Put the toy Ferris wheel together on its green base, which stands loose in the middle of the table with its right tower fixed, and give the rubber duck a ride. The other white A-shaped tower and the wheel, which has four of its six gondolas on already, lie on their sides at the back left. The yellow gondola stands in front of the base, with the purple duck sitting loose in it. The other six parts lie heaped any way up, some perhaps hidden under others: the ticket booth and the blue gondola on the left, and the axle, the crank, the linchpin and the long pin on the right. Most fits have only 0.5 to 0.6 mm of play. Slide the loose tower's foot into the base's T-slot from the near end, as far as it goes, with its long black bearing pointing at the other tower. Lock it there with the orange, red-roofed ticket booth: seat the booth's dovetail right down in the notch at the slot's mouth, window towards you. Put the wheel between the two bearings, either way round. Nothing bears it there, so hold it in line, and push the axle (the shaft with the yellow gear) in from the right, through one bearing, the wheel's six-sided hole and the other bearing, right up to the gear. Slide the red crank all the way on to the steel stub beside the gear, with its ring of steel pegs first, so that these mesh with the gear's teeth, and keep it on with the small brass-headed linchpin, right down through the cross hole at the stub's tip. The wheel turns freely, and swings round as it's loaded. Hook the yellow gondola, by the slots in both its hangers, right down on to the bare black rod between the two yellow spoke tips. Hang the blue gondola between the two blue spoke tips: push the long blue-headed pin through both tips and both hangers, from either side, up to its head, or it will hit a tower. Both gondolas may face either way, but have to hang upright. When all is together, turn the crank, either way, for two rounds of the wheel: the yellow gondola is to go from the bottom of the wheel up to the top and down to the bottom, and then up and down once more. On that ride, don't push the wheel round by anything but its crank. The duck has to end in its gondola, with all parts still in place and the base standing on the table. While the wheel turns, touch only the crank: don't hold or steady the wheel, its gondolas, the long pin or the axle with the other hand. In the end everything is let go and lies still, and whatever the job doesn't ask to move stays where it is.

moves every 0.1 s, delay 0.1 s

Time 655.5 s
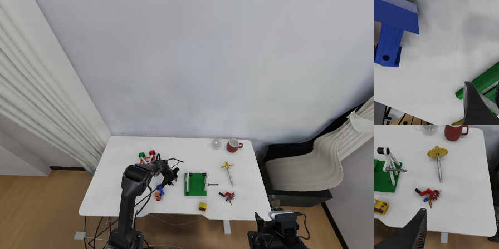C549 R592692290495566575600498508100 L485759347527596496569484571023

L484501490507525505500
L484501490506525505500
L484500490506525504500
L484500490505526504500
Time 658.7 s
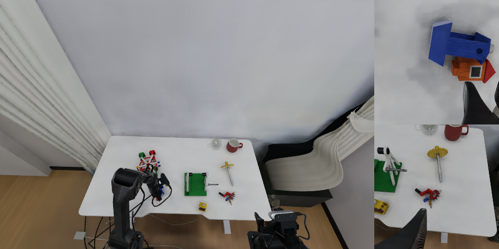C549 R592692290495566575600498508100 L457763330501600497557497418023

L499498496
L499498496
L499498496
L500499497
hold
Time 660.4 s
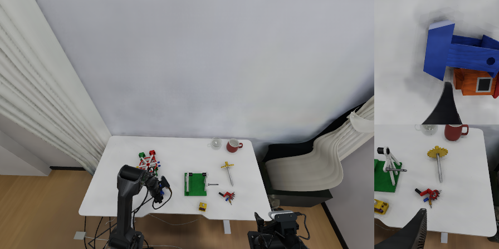C549 R592692290495566575600498508100 L457771329501600498556498417062

L502511502
L503511502
L503509502
L502506502
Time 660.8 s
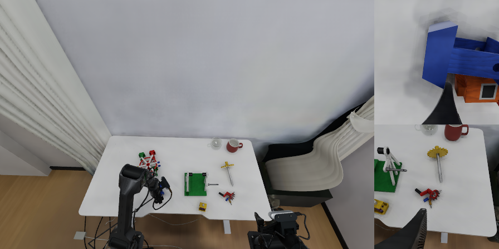C549 R592692290495566575600498508100 L457774329501600498556498417062

L502505502
L502504502
L502503502
L502503502
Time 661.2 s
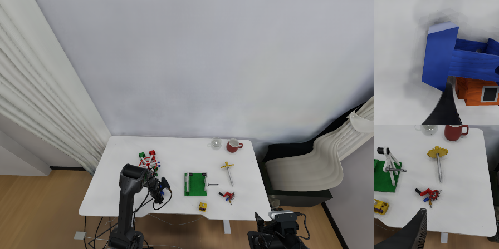C549 R592692290495566575600498508100 L457774329501600498556498417062

L502503502
L502503502
L502503502
L502503501
L502502501
L501502500
hold
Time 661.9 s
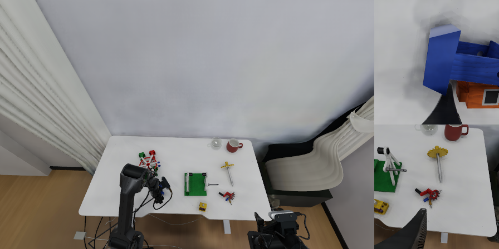C549 R592692290495566575600498508100 L458775329501600498556498417062

hold
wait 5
L501500500500500500460
L500499500500500500460
L500500500500500500460
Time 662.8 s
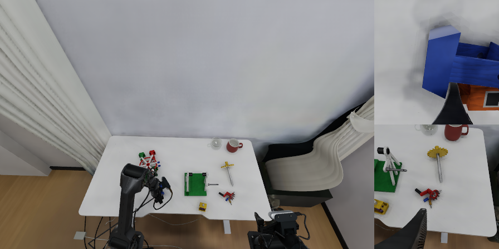C549 R592692290495566575600498508100 L458775329501600498556498417053

L500500500500500500460
L500500500500500500460
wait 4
L499490499
L499480498
L499471498
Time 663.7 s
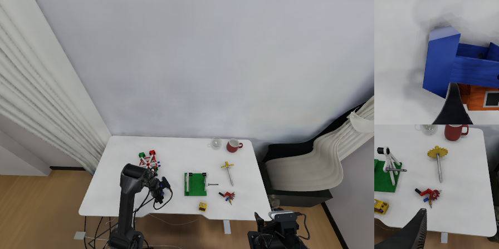C549 R592692290495566575600498508100 L458774330501600499556498417052

L498467495
L497478493
L497488492497500502490
L497495493
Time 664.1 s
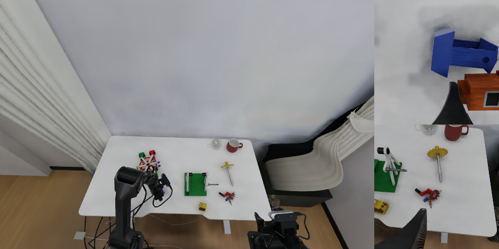C549 R592692290495566575600498508100 L458766331502600500556499417052

L498497494
L498497496
L498497497
L498497497
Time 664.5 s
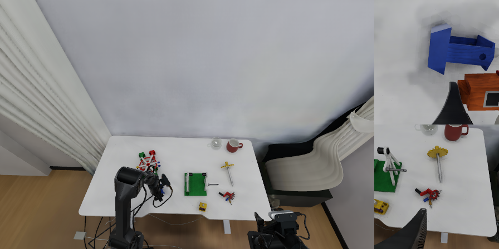C549 R592692290495566575600498508100 L458766330501600498557498418052

L498497497
L498497497
L498497497
L499498497
L499499497
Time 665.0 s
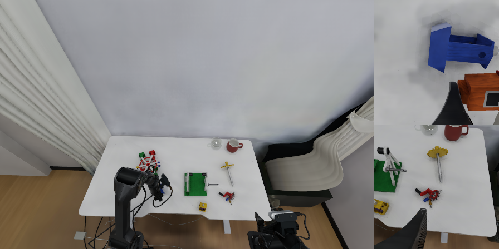C549 R592692290495566575600498508100 L458765330500600498556498417052

L499500497
L499500497
L499500498
L499500498
L499500498
L499500498
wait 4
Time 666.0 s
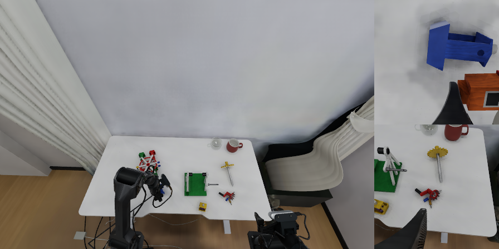C549 R592692290495566575600498508100 L458765329500600498556498417052

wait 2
L505489504
L510477508501499499490
L523470513501498499490
L534469518501497499490
L540487518501496499490
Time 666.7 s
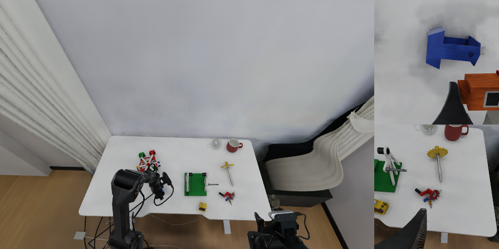C549 R592692290495566575600498508100 L461759331500600497556498417052

L540505515500495499490
L536517512500495499490
L532523508500496499490
L528523507500496499490
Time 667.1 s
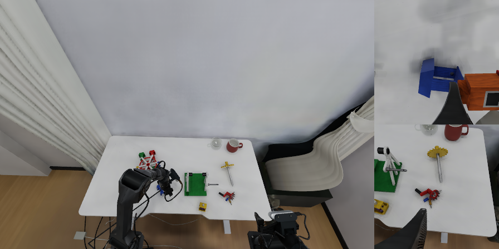C549 R592692290495566575600498508100 L473759335500600497559498420052

L525521507501497499490
L522518508501497498490
L517513507501498498490
L513512506
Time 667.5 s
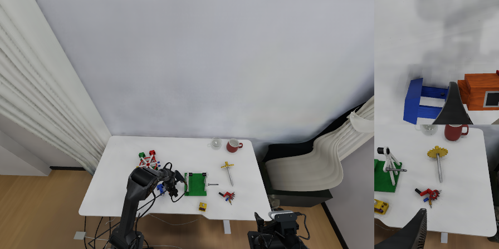C549 R592692290495566575600498508100 L479765335500600496561497421052

L510512505502498499490
L510512505502498499490
L509512505
L508511506
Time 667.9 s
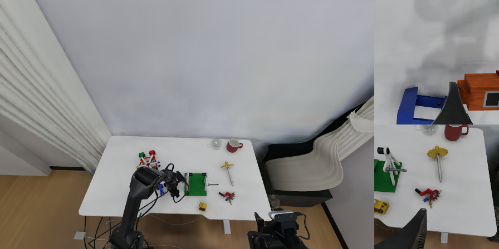C549 R592692290495566575600498508100 L481768335500600496563497422053

L508511506
L508510506
L507508506
L506505505
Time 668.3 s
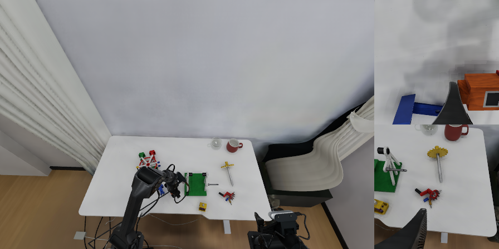C549 R592692290495566575600498508100 L482771335500600496563497422053

L505503505
L505503505
L505503505
L505503505
L505503505
L505503505
L504502504
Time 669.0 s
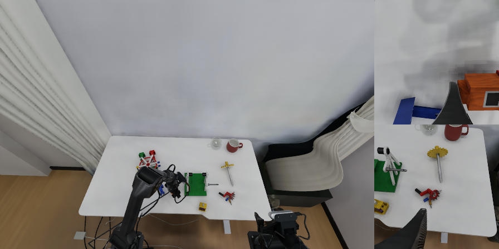C549 R592692290495566575600498508100 L483772335500600496563497422053

L502501503
hold
hold
hold
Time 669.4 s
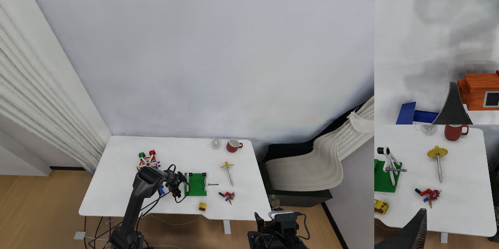C549 R592692290495566575600498508100 L484772336501600497563498422053

hold
L499503500
L499506501
L499506501
L499507501
L499507501
L498506501
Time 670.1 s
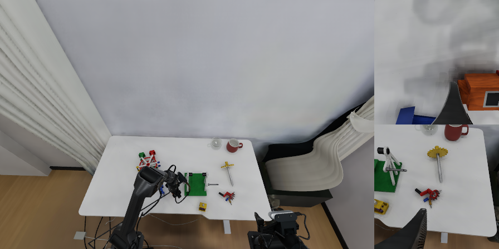C549 R592692290495566575600498508100 L484774336501600497563497422053

L498503501
L498501501
hold
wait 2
L499500501500499499514
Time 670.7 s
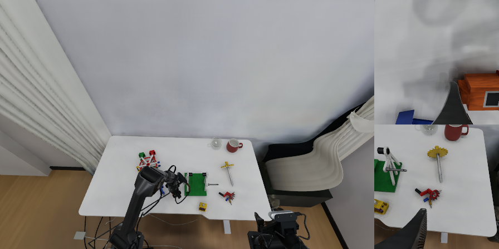C549 R592692290495566575600498508100 L484775336501600497563497422053

L500500500500500499513
L500500500500500500510
hold
L500501498
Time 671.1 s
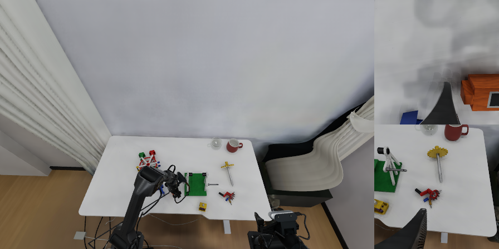C549 R592692290495566575600498508100 L483775337501600498563498422064

L500500498
L500500498
L501500498
L501500498
hold
hold
L501500498
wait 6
L499489499
L498479499
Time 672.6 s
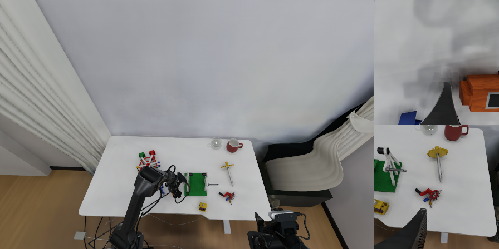C549 R592692290495566575600498508100 L483775337501600498563498422064

L498464497499503501500
L498454493499507502500
L499460488498514505500
L499470484498520507500
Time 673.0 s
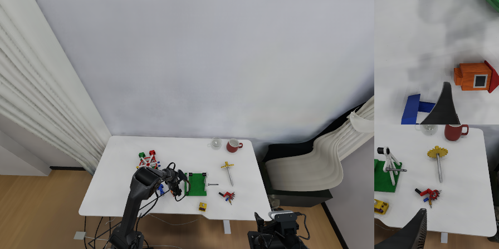C549 R592692290495566575600498508100 L484765337500600498560498420064

L498477483498523509500
L498479484499523509500
L497479486499523509500
L496478488500523509500
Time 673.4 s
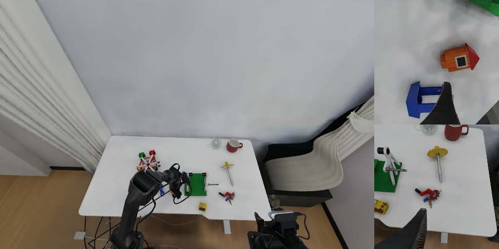C549 R592692290495566575600498508100 L485757332491600497540501408064

L494480489500523510500
L493481491500523511500
L492485492501523512500
L491487493501522512500
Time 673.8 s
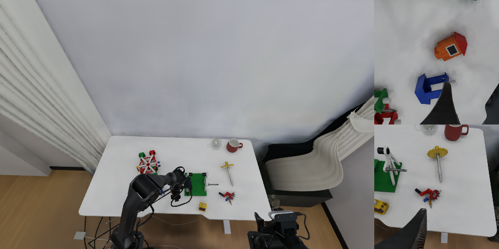C549 R592692290495566575600498508100 L484752329480598501515504401064

L492491496502522513500
L491494497502522513500
L493498499503521513500
L493501500503521513500
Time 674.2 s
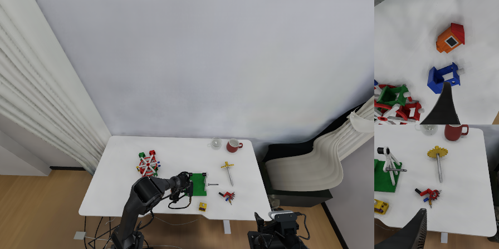C549 R592692290495566575600498508100 L483749329470595511490508401064

L495506501503521514500
L496511501503521514500
L498515502503522513500
L500518502503522512500
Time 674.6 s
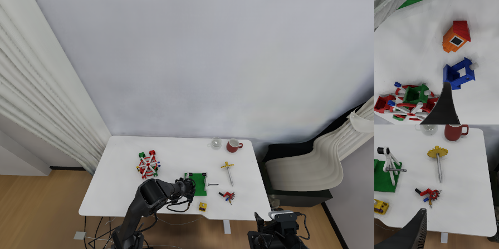C549 R592692290495566575600498508100 L484751330462589524465509407064

L503520501502522511500
L506522500502522510500
L504516499501515506500
L503514498500513505500
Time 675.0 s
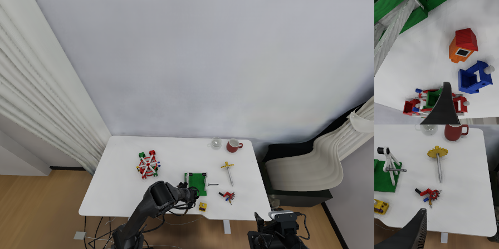C549 R592692290495566575600498508100 L486757331459584536442507419064

L503514498500513505500
L503514497500513505500
L501511497500510504500
L500509497500508504500
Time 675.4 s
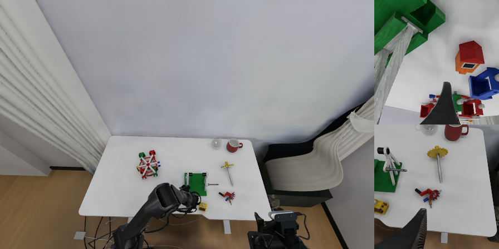C549 R592692290495566575600498508100 L488761331461582542431505428064

L499509497500508504500
L500509496499508503500
L500509496499508503500
L500509496499507503500
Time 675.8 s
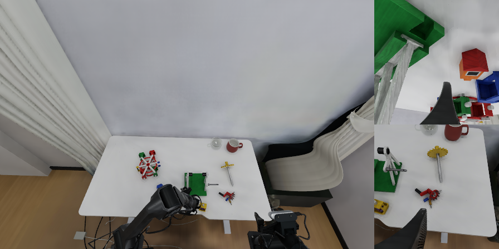C549 R592692290495566575600498508100 L490763331463581546425504434064

L498507496499505503500
L497504497499503502500
L496502497
L495502497
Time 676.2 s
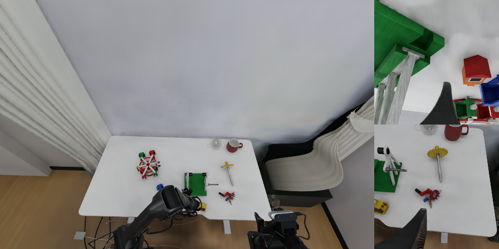C549 R592692290495566575600498508100 L491765331464580548422502437064

L495502497
L495501498
L495501498
L495502497
L495501497
L495501497
L495502498
L495501498
L495501497
L495501497
L493506501499501502480
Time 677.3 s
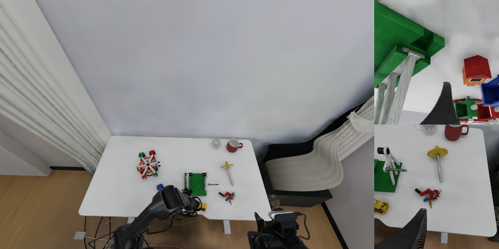C549 R592692290495566575600498508100 L491765331464580548422503438064

L492509503499501502480
L491510505499500501490
L493507504
L493506504
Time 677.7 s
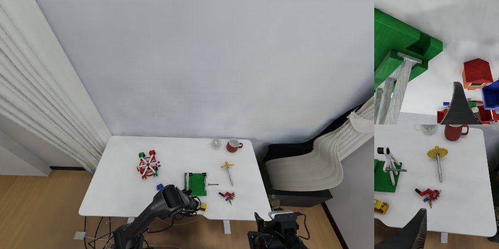C549 R592692290495566575600498508100 L489767331464580548421501438044

L494507504
L493508504
L493508504
L495506504
